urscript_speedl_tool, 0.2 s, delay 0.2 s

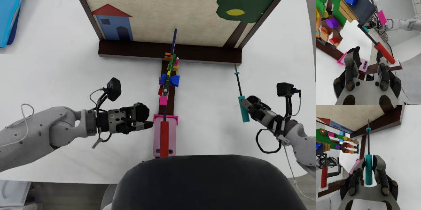R 282 918 168, -59 48 65, 69 71 9, 21. L -30 841 103, 98 15 10, 18 -72 -67, 45. Camera 1072, 0 99 17, 100 0 0

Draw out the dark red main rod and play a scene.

speedl(in_tool([0.000, 0.000, 0.000, 0.00, 0.00, 0.00]), a=5) # right
rq_move(255) # right
speedl(in_tool([-0.032, 0.057, 0.000, -0.05, 0.19, -0.69]), a=5) # left
rq_move(158) # left
